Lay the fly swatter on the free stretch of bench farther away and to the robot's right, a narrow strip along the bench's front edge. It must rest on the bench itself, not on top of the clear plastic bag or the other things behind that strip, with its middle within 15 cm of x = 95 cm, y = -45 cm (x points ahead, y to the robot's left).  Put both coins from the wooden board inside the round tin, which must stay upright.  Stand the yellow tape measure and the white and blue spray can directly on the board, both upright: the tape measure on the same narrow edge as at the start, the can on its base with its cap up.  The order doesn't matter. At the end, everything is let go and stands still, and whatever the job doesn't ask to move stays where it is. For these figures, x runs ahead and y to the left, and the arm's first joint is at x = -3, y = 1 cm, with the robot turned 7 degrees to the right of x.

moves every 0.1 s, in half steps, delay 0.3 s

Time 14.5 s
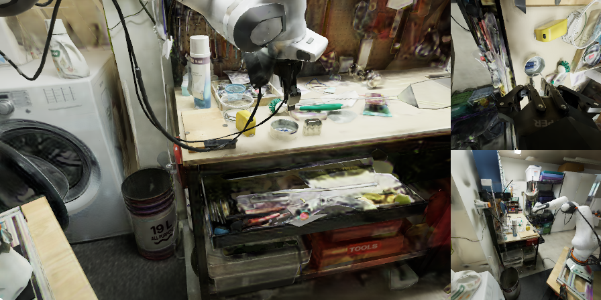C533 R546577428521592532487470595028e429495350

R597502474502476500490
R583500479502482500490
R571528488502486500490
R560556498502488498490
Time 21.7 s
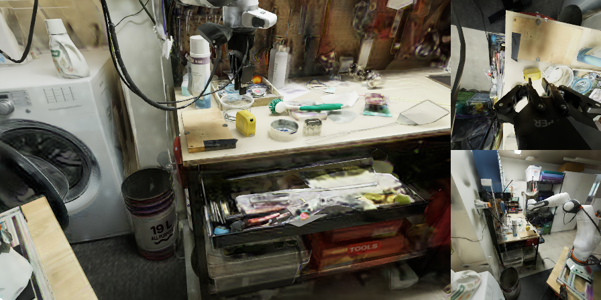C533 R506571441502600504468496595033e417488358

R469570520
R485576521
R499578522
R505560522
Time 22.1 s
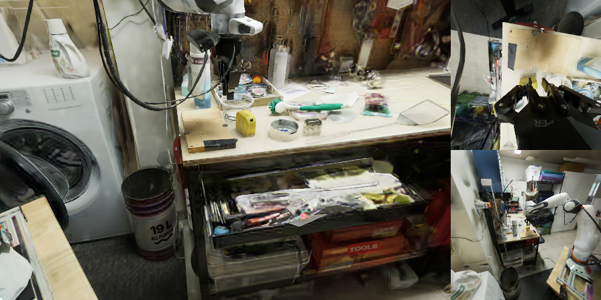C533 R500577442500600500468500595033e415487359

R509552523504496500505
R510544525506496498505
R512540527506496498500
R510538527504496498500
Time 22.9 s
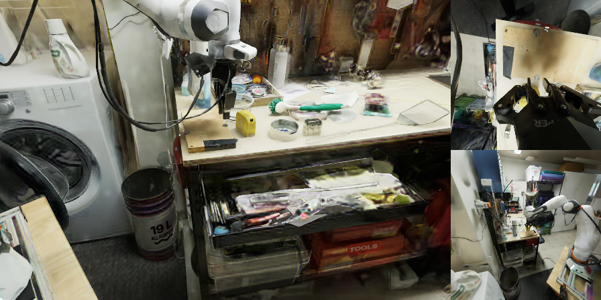C533 R497592441499600498468501595038e417489360

R510528527506498498500
R510524527
R510518527
R510512527
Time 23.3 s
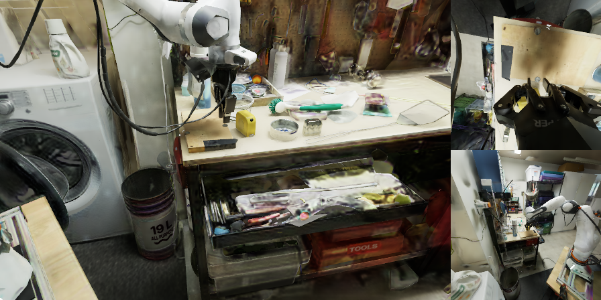C533 R497595441499600498468501595038e417489361

R510508527
R510508529
R510508525
R509506519
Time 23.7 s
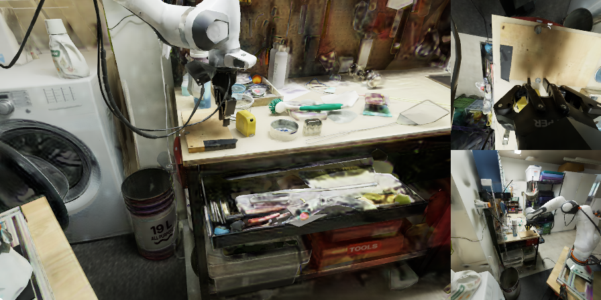C533 R497596441500600499468501595038e418490361

R509502513
R506498508
R504496504
hold
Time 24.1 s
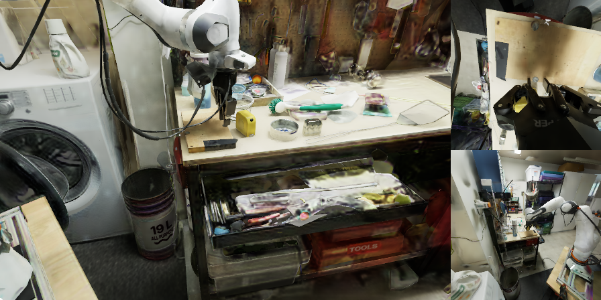C533 R498598444500600501467500594038e419491362

R496498500
R494498498
R494500496
R496500496
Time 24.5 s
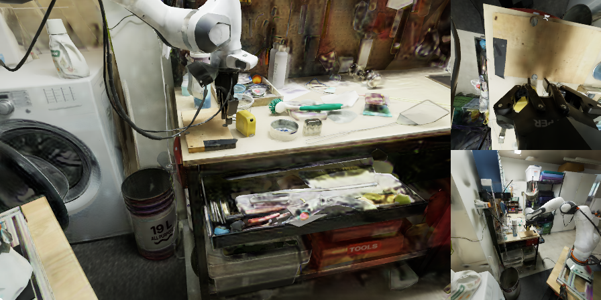C533 R499597445501600501467499594038e419492362

R498500494
R498500494
R498500494
R498500494
R495506490498504502500
R493510488498508500500
R493514488500510500500
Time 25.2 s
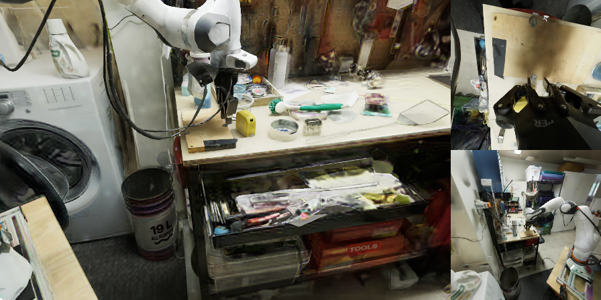C533 R499597445501600501467499594038e419492362

R493516488500508500500
R497518490500506500500
R500518494
R502520496
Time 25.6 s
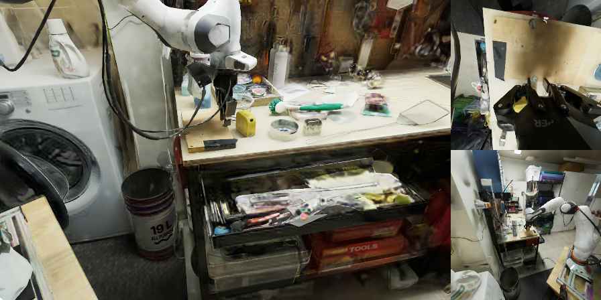C533 R498599444499600500469500595038e420492362

R504516498
R504512500
R506508500
R506508500
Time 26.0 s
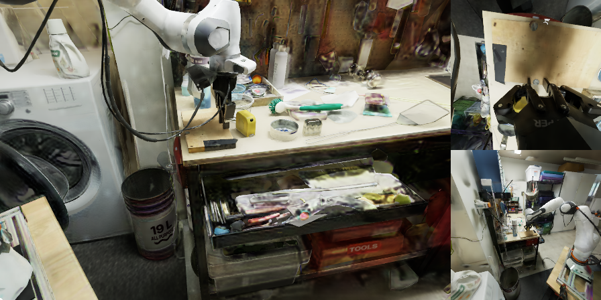C533 R497601443498600499470500595038e420492362

R506508500
R506508500
R506508500
R504508500
R504508498
R502508498
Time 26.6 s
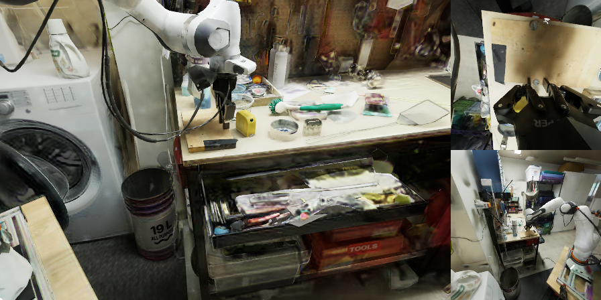C533 R497601443499600500471500596038e420492362

R502508498
R502508498
R502508498
R500506498
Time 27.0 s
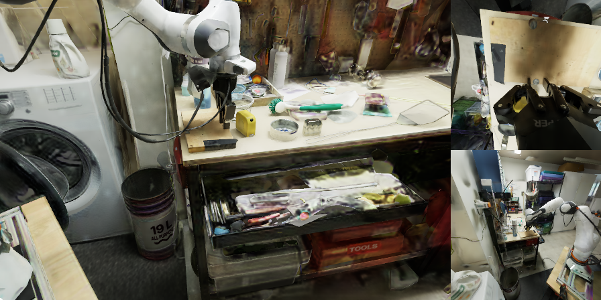C533 R497601443499600500471500596038e420492362

R500504500
R500504500500500498462
R500504500500500498462
R498506500500500498465
R496508500500500500475
R492502500500498500483
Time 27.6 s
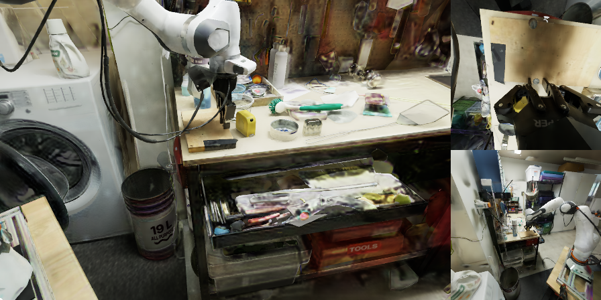C533 R498600443500600500472500596030e420492362

R492502500500498502483
R492502500500498502483
R492502500
R492502500
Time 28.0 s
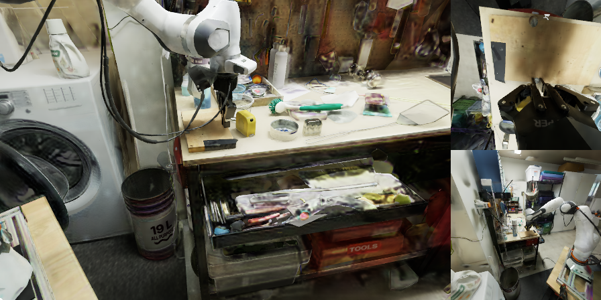C533 R499600443501600501472499596016e419491362

R492502500
R492502500
R492502500
R492502500
R492484500
R492468500
R492430500
R492392498
R494396496
R494416498
R494446498
R496468500
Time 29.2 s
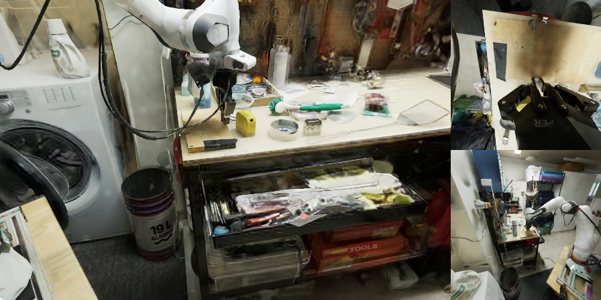C533 R498596443501600501471500596016e418490361

R496478500
R498478500
R500478502
R502480502
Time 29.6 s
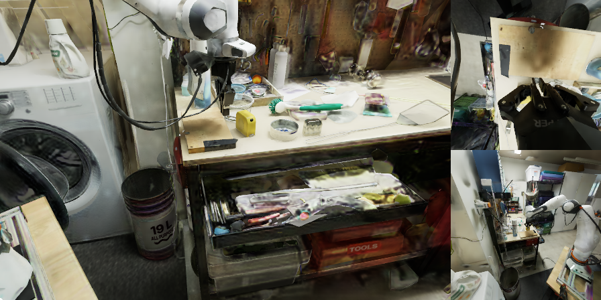C533 R497590443502600501471500596016e416488360

R502486502
R500494500
hold
hold
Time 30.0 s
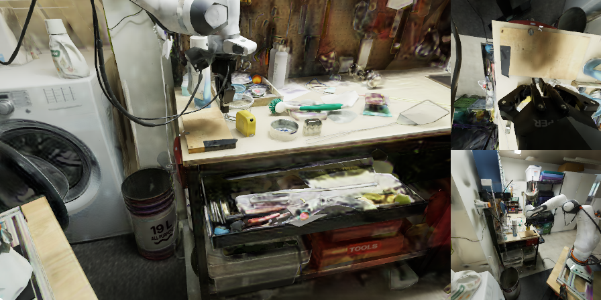C533 R497587443500600501471499596016e416488360

hold
R520488497500500498490
R540472496500500496490
R568464492502500494490
R588464491504498492490
R598474492504498492490
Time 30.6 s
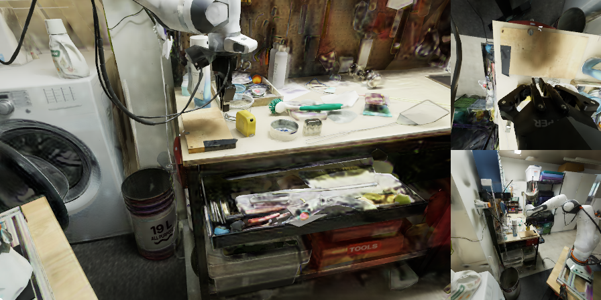C533 R498586443500600501471499596016e416488360

R606492494504498492490
R610504497504498492490
R612512499501498490490
R616516499501498490490
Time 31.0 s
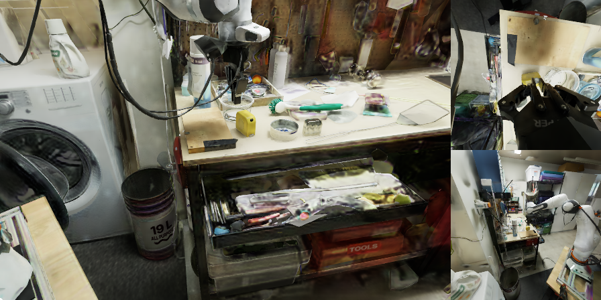C533 R510578440504600504471497596016e419490359

R618516499501496488490
R620514499501496488490
R620520497501496488490
R620526497501498486490
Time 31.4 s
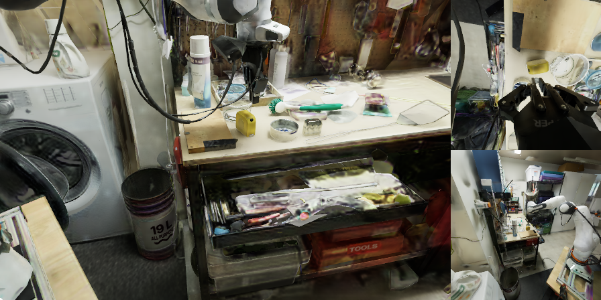C533 R522578439506600507470495595016e424494360

R608530498499498488490
R588556501497498490490
R566572506496498492490
R549574507496498492490
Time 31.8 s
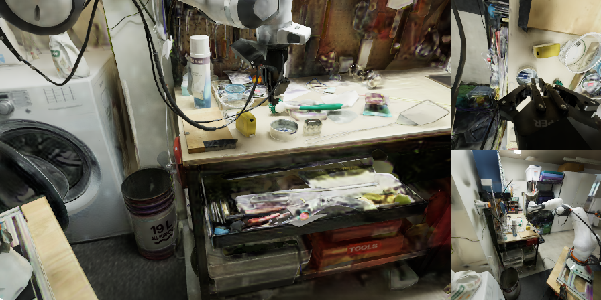C533 R538579437511599511469493595016e432502361

R539570508496498492490
R535560508495498490490
R531550508495498490490
R529542508497498488490
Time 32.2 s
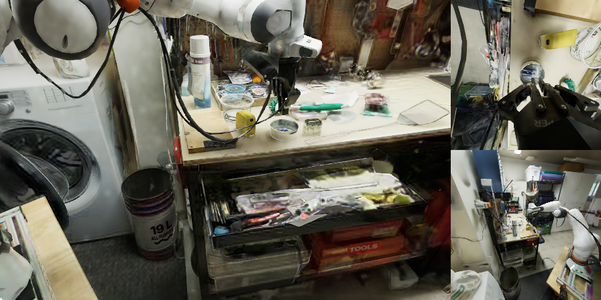C533 R543587437510599511469493595016e436509363

R527536508497498488490
R524534507495500488490
R522534505495500490490
R520534505495500490490
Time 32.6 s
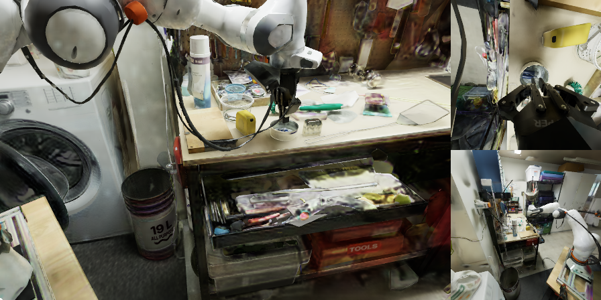C533 R544594437510599511468493595016e438512363

R520534505495500490490
R520534505495498488490
R520528505495498488490
R518522505495498488490
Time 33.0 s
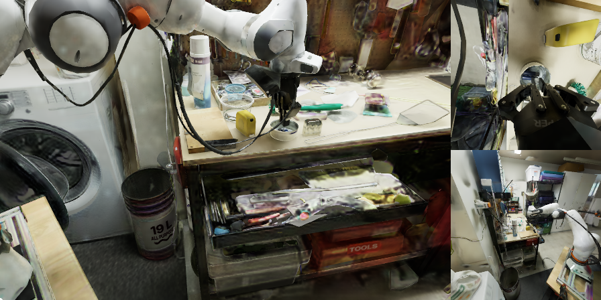C533 R544596437509599511468493595016e439513364

R516518505495498490514
R516516503495500490509
R516516503495500490509
R516516503495500490500
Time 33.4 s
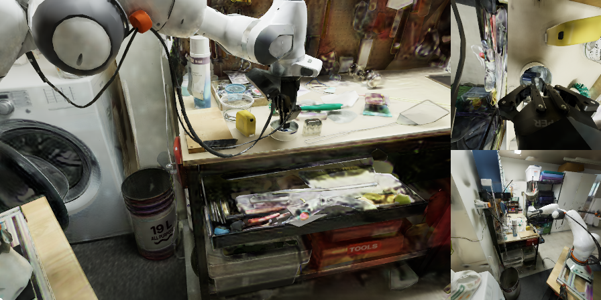C533 R545598438510599511468492595016e439514364

R512516505496500492500
R508512504498500494500
R504506502
hold
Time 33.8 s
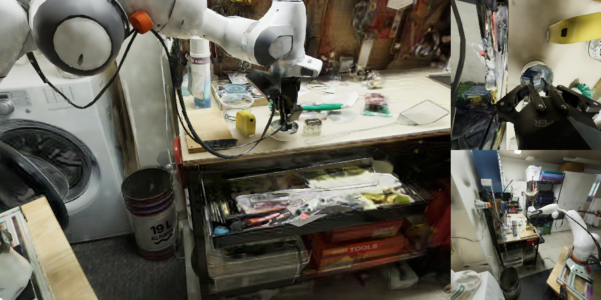C533 R546599438512599510468494594025e439514364

R500496498
R498496498
R498496498
R498496498
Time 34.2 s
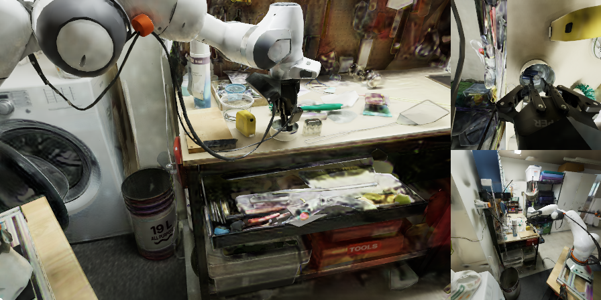C533 R547600438514599509467496594025e439515365

R498496498
R498496498
R498496498
R498496498
R498496498
R498498498
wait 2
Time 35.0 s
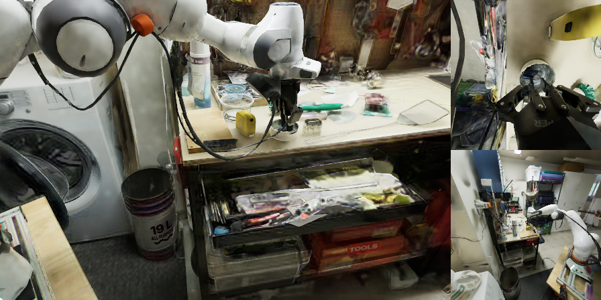C533 R547600438514599509468496595025e439515365

R498500498
R498500498
R498500498
hold
R496474498
R496446500
R490406499
R482374497
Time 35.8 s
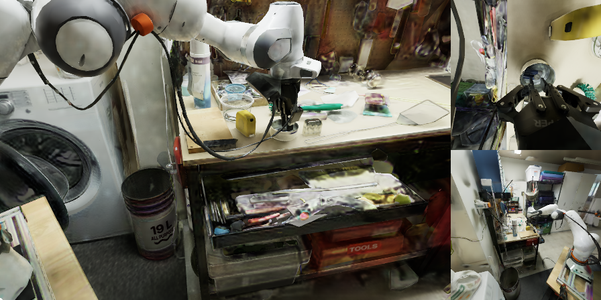C533 R547600438515598509468496595025e439514365

R454392497498500506500
R428424498498502508500
R406460498499502510500
R391488494499502512500
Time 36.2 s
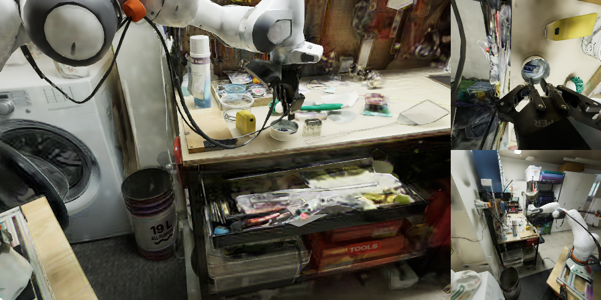C533 R546585437516598509468497595025e436509364

R383498491499504512500
R383500489499504510500
R411498493500504506500
R414498495502504506505
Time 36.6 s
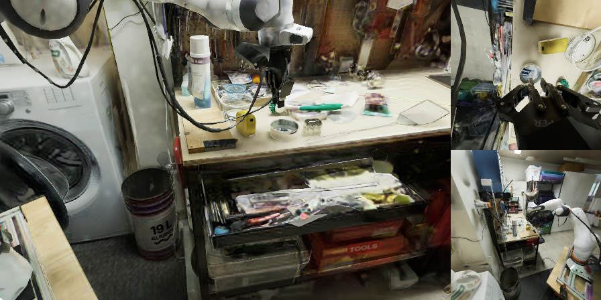C533 R534580436512599506469498595025e429500361

R410498495504504506505
R402500498504504506500
R422498501504502504500
R420494501504502504500
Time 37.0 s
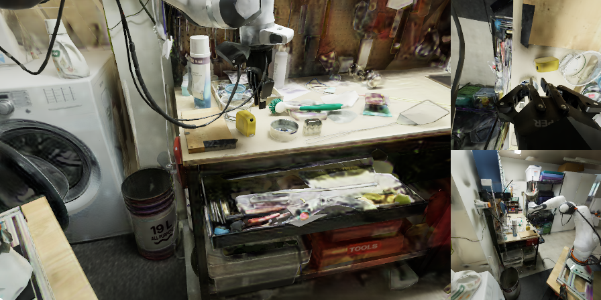C533 R523580434510599503470500595029e423492359

R414494503504504504500
R404494504504504506500
R424494507504504504500
R422492507504504504500
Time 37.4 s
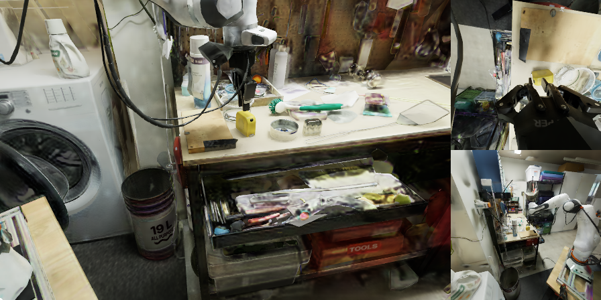C533 R509580432507600501471501596031e414486356

R418492507504504504500
R408494507504504506500
R428492510506502504500
R424496511506504504505
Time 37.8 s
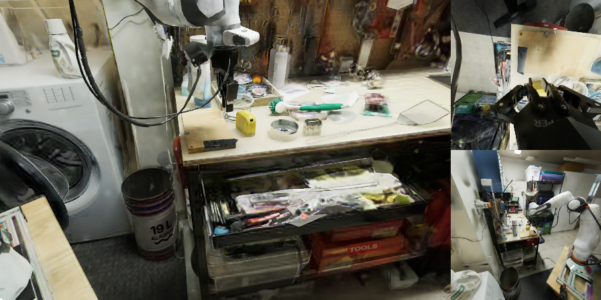C533 R497581431505600500472502596031e407481354

R420502509506504504505
R410508509504504506500
R433504512506504504500
R441520514506502502500
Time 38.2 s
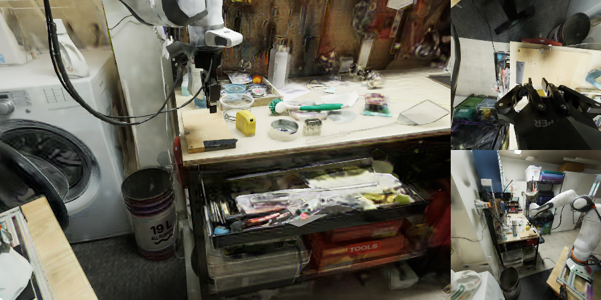C533 R486581429502600498473502596036e400478352

R451534515508502502500
R453544517508502502500
R465532520508502502500
R475528524508502500500
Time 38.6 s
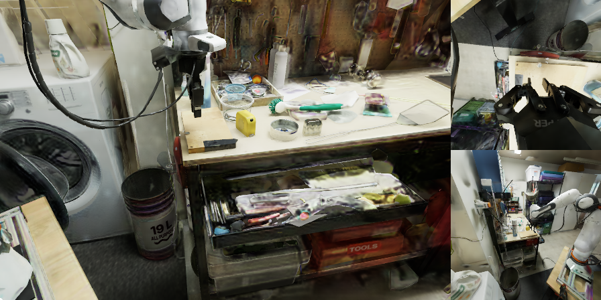C533 R476585427501600497474503596036e395476350

R485522525508502500500
R490522527508502500500
R492520527508502500500
R494518528508500500500
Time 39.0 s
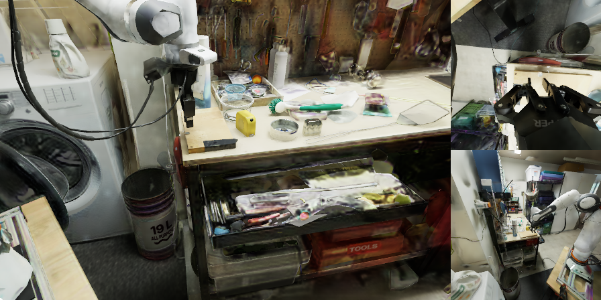C533 R471591427500600497474503597036e394476350

R496516528506500500500
R498514530506500502500
R500514532506500502500
R502514532506500500500
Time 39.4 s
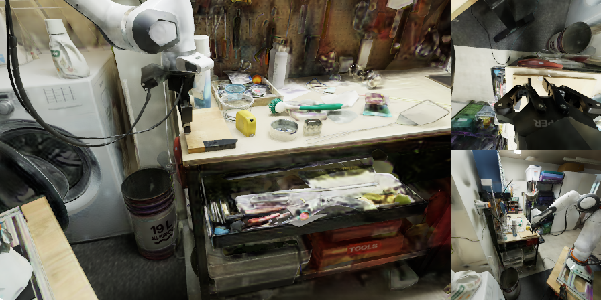C533 R469595426501600498475502597036e394476350

R504512534506500500500
R506510534506500500500
R508506534506500500500
R508502534506500500500
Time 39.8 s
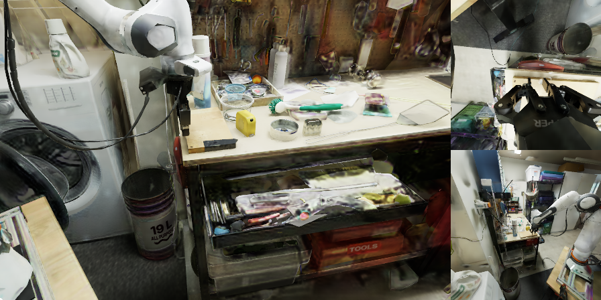C533 R468597425500600497474503597036e394476350

R510502533506500500500
R510500533506500500500
R508500532
R508500526
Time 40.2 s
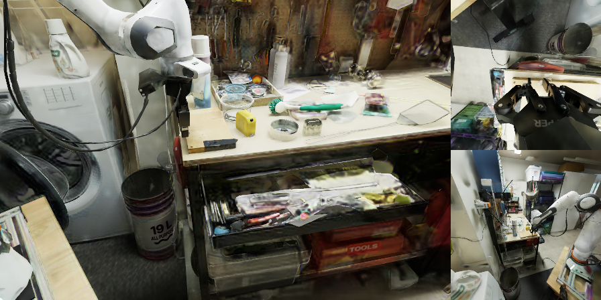C533 R468598426501600498474502597036e394476351

R507500518
R505500510
R502500504
hold
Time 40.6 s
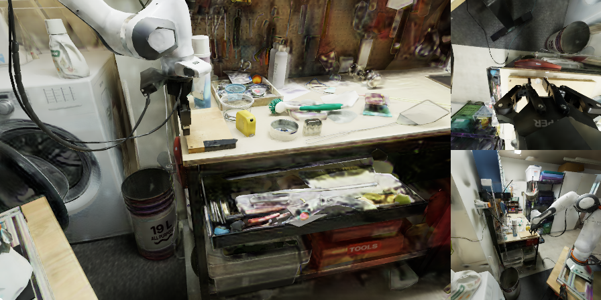C533 R468598429501600500474500597036e395476351

R496498498
R496496496
R496496496
R498496496
